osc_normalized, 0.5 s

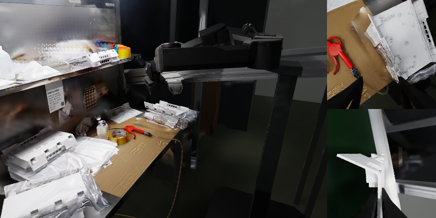R 626 -422 372, 33 -84 -42, -5 -46 89, 6. L 545 84 233, 16 -25 -96, -59 -80 11, 51. Camera -25 1170 626, 40 -84 -38, -90 -43 0

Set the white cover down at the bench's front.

[-0.047, 0.126, 0.488, 0.093, -0.025, 0.099, 1.00, 0.000, 0.000, 0.000, 0.000, 0.000, 0.000, -0.04]
